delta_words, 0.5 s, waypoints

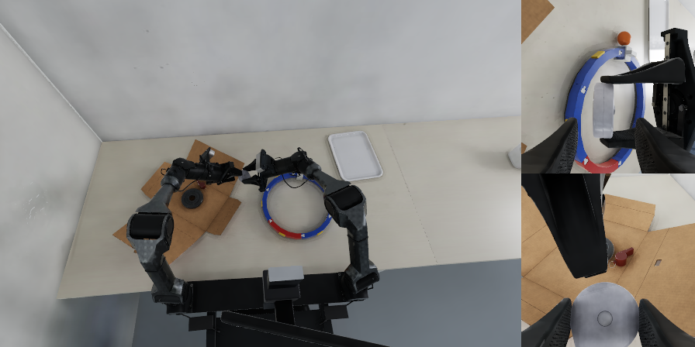R -56 907 498, -89 45 0, 2 4 100, 50. L -98 888 488, 76 60 25, 62 -79 2, 43. Camera 1070, 0 87 49, 100 0 0

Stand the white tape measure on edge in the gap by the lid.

R tipaway 0 close 15 L right 23 down 21 away 8 tipaway 0 close 4
